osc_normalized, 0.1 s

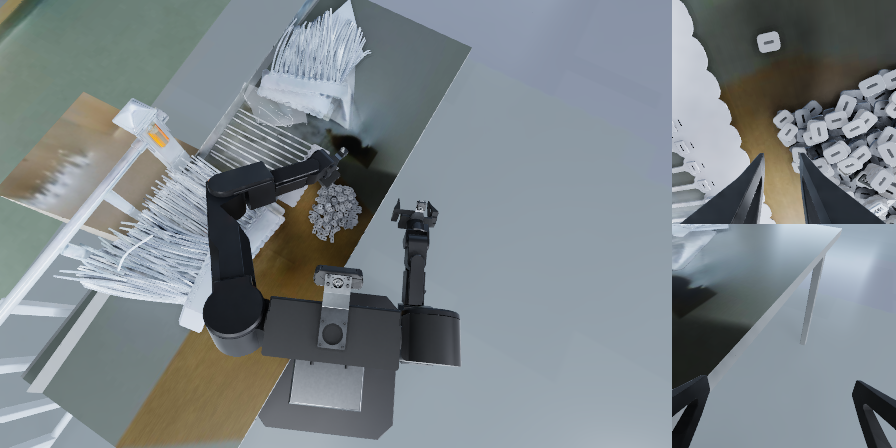R 446 -229 73, 93 1 -36, 1 -100 0, 99. L 514 89 52, 12 3 -99, -63 -77 -10, 25. Camera -5 4 1212, 29 2 -96, 10 -99 1

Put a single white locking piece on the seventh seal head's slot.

[0.000, 0.000, 0.000, 0.000, 0.000, 0.000, -0.98, -0.039, -0.027, 0.008, 0.018, -0.015, -0.018, 0.52]
